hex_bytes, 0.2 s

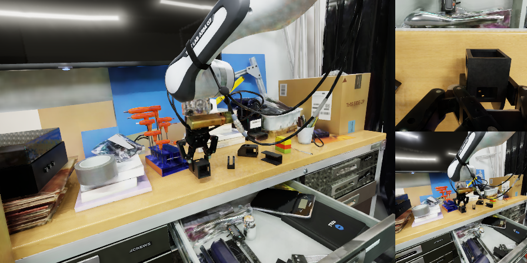R -12 253 591, 0 100 0, -91 -1 -41, 45. Camera 652, -2 23 97, 100 7 0

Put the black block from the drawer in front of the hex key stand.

8008007FC800800800F2C
